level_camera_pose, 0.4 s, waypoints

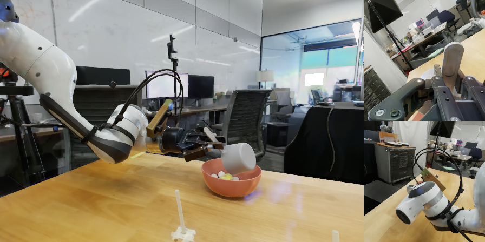R 100 140 535, 88 -6 -47, -37 53 -76, 20. Camera 291, 0 15 99, 100 1 0
R525535384588494453463553424020

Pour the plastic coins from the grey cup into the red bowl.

R526534380579513439453577456000
